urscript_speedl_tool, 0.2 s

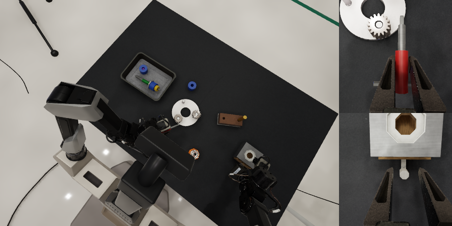R 327 780 -68, 31 85 42, 79 1 -61, 33. L -10 759 97, 66 70 27, 38 -1 -92, 15. Camera 855, 0 98 22, 100 0 0

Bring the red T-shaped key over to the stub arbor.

speedl(in_tool([0.000, 0.000, 0.000, 0.00, 0.00, 0.00]), a=5) # right
rq_move(168) # right
speedl(in_tool([-0.082, 0.117, 0.126, 0.09, -0.06, 0.02]), a=5) # left
rq_move(255) # left
